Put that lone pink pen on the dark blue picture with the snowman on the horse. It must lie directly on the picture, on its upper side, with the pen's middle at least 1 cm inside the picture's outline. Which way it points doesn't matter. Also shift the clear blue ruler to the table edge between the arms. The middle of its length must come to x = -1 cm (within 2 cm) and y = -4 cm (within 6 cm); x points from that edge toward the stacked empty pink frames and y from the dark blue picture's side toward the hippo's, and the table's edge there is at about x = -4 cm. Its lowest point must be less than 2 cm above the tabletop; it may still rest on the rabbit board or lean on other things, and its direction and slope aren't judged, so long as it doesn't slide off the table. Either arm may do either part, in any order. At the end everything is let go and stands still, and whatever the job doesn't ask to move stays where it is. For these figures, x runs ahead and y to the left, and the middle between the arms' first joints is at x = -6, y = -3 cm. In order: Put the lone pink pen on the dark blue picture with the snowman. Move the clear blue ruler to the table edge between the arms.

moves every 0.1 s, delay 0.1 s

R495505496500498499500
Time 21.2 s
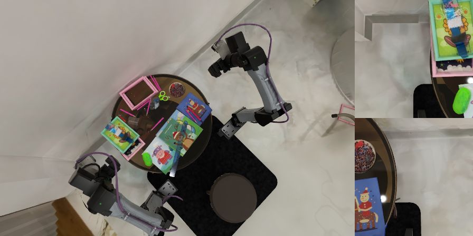C577 R549720364467588535574501568093 L421718243466587535572499570093

R490510493500496499500
R479521484500491497500
R471527478501487496500
R461535471503480494489
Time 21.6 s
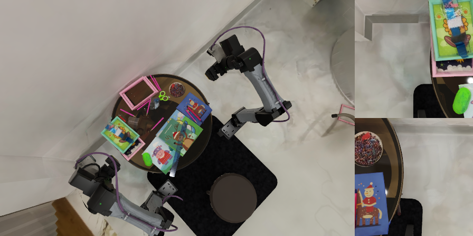C577 R544726360467590529567501574093 L421718243466587535572499570093

R456539469505475492489
R453542469505470491481
R451542471506467490487
R451545475505464488480
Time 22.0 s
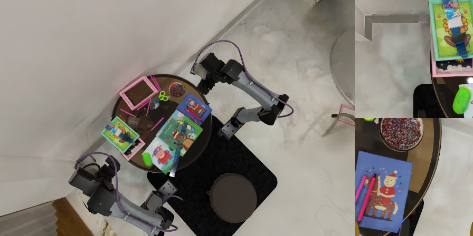C577 R530740346468593517541497591073 L421718243466587535572499570093

R452547475505462487486
R454546474505461487480
R455545473505459487487
R453545470504458487481
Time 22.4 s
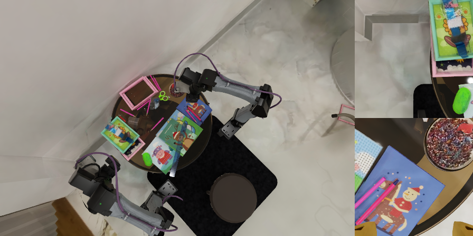C577 R514756335477597506501494600048 L421718243466587535572499570093

R450542470504458488487
R443535467504458490484
R440533464503458491490
R441530462503462491495
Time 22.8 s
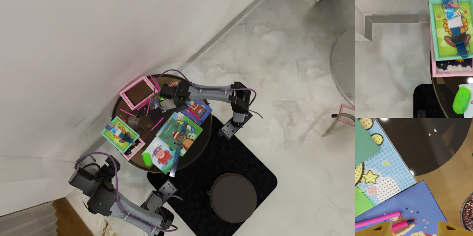C577 R497772323490599499459497591026 L421718243466587535572499570093

R447529462502466490500
R460522468502475490500
R472518473502482490500
R488512482502490490500
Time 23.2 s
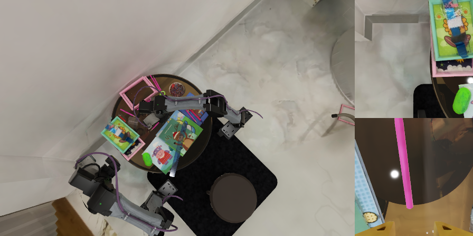C577 R475781310492600498432496573023 L421718243466587535572499570093

R497509488502495491500
R507507495502497491500
R511505499502498491500
R513504501502499492500
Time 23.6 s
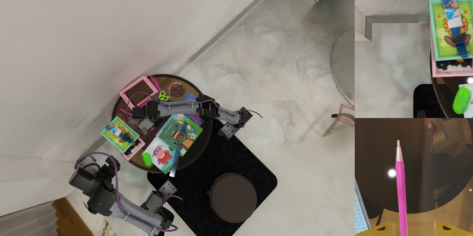C577 R469783306494600497427497569023 L421718243466587535572499570093

R512504501502499493500
R512504501502499493500
R511504501502499493500
R511504501502499493500
R511504501502499493500
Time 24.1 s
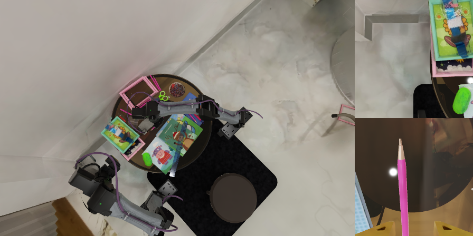C577 R470783306495600497427498569023 L421718243466587535572499570093

R511504501502499493500
R510505501502499493500
R510505501502499494500
R510505501502499494500
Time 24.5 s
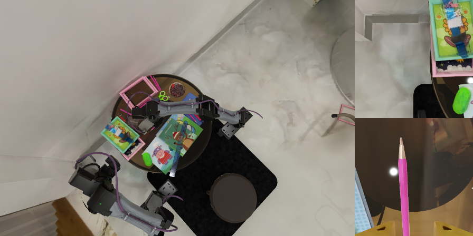C577 R470783306495600497427498569023 L421718243466587535572499570093

R511505501502499494500
R511512500502499494500
R512520500502499494500
R513530499502500494504
R511536499502500495500
R507530499502500496500
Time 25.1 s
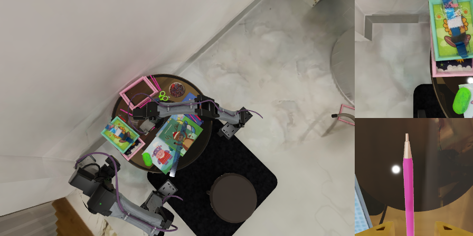C577 R472788305499600497427501569025 L421718243466587535572499570093

R503523500
R503520501502500498500
R506522501502500496500
R508520501502500495500
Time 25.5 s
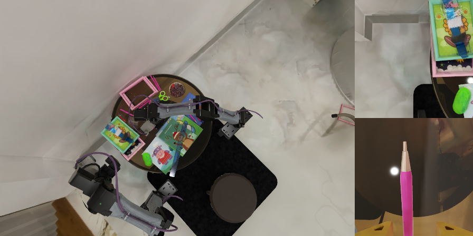C577 R471792305497600497427499568026 L421718243466587535572499570093

R508515501502500495500
R509513501502500495500
R510513501502500495500
R510513501502500494473
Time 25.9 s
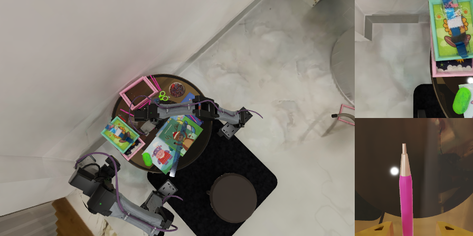C577 R471794305497600497427499568026 L421718243466587535572499570093

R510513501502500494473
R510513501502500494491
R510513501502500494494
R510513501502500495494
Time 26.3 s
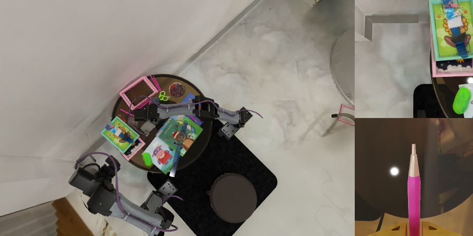C577 R471794305497600498427499568006 L421718243466587535572499570093

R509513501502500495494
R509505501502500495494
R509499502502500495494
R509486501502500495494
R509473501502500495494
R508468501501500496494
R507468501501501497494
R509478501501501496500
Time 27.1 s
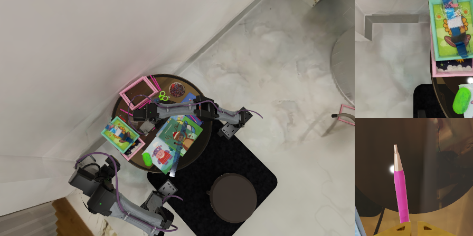C577 R471789305497600499427499568000 L421718243466587535572499570093

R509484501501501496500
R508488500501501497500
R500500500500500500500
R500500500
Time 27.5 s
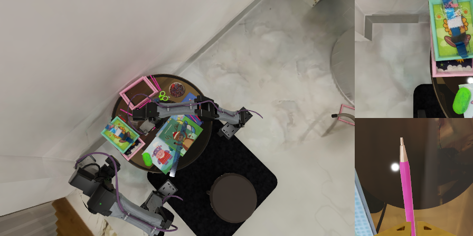C577 R472786305499600499427500568000 L421718243466587535572499570093

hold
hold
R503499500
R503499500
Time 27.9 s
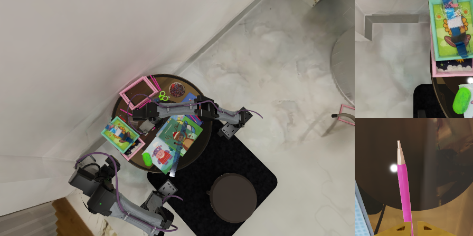C577 R471787305498600499427499568000 L421718243466587535572499570093

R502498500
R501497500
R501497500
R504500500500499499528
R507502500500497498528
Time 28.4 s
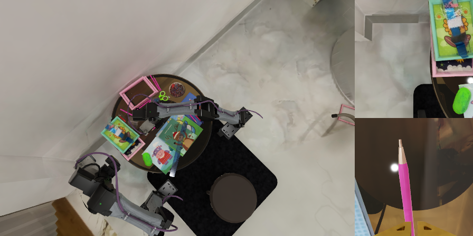C577 R471787305498600499427500568004 L421718243466587535572499570093

R509509500500495497518
R509513500500492497500
R505512500500493499500
R502511500500495500500
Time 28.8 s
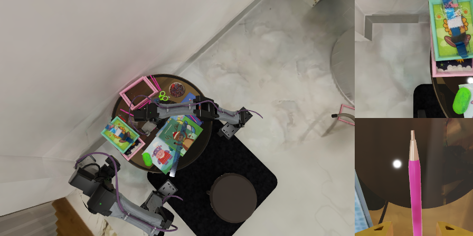C577 R474791305502600499425502566027 L421718243466587535572499570093

R499508500500497501500
R498506500
R499506500
R500507500
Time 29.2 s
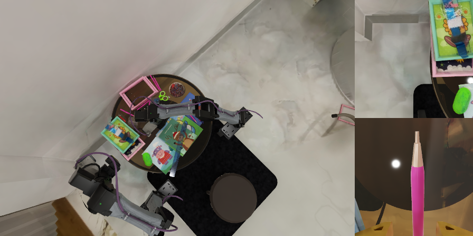C577 R474793305502600499424502565027 L421718243466587535572499570093

R502509500
R502511500
R503510500
R503510500
R503510500
R503510500
R503510500
R503510500
R503510500
R503510500
R503510500
R503510500
R503510500
R503510500
R503510500
R503510500500498499473
R503510500500498498473
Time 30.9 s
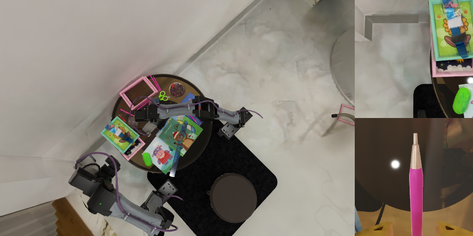C577 R474794305501600499424501565018 L421718243466587535572499570093

R504510499500498498490
R505510499500498497495
R505510499500498497495
R505510499500498497495
R505504499500498498495
R504497499
R504486499
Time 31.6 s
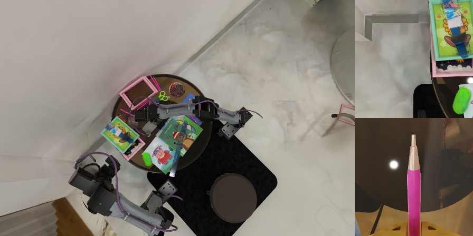C577 R473794305500600499423501564005 L421718243466587535572499570093

R503474499
R503467499
R502463499
R504472499
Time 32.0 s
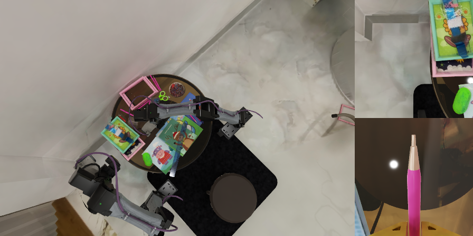C577 R473790305500600499423500564005 L421718243466587535572499570093

R507480500
R507485500
R505486500
R503486500
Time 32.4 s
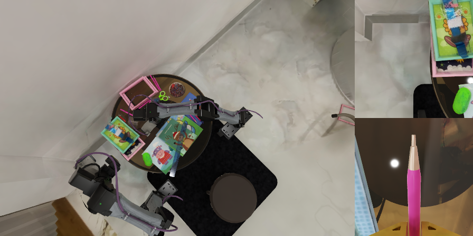C577 R473787305501600500423501564005 L421718243466587535572499570093

R503486500
R502486500
R502486500
R502486500
R502486500
R502486500
R502486499
R502486500
R508483503500501500495
R515481506500504500495
R529475513500512500495
R539466519500520502495
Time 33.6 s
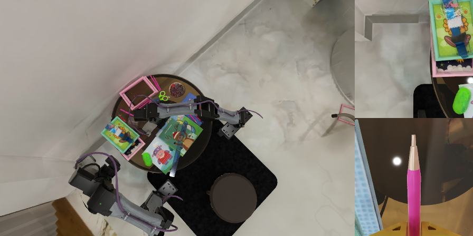C577 R477789305506600500424505564005 L421718243466587535572499570093

R543459527501531506495
R543459533502539508495
R544470533502545508495
R543481531502547507495
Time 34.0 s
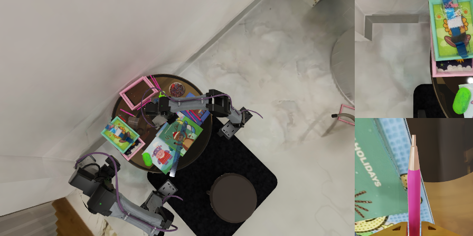C577 R494783313508600499444505582005 L421718243466587535572499570093

R544487529502547506495
R543488529503548507495
R547488532503547507495
R552488534503547507495
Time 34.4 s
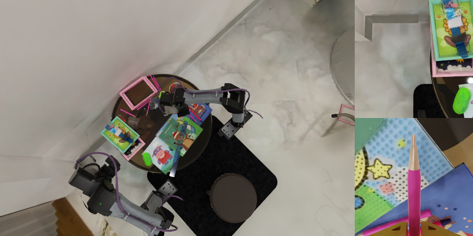C577 R511783322508600498485504599005 L421718243466587535572499570093

R549495533503536507495 L505505501499501500500
R544502529503526506495 L510510501499502500500
R526510520503514506495 L522521502497506499500
R512516513503507506495 L532526503496509500500
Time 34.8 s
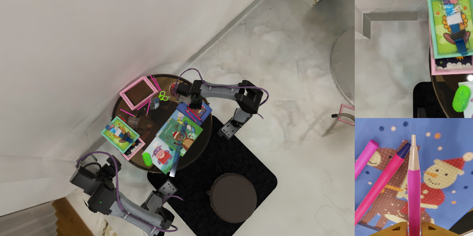C577 R530785331507600496521502598005 L422721243468588534573499568093

R499512509503503506495 L544534505494514501494
R494508508503501507495 L550540506492518501494
R492505508503501506495 L553547506489521500488
R495506506502501504495 L552549506487523500491
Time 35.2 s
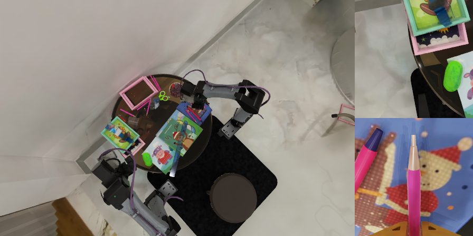C577 R532791332504600497524502597005 L439734245478592532585502552086

R497504505501501503495 L551551505486525500486
R498501504 L551552505486525499491
R499498504 L552551505486525499487
R500497504 L554549506486525499492
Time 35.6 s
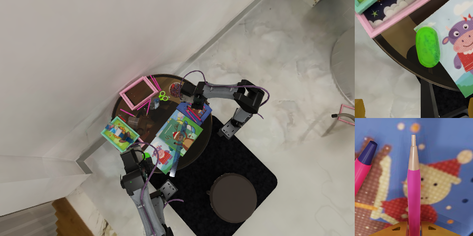C577 R531793333502600498524501597005 L458752248491597521598505521069

R500497503501501501519 L556548507486524499490
R500497503501501501519 L558548507486522499494
R501497503501501501514 L557543507488517499500
R501497503 L555538507491514499500
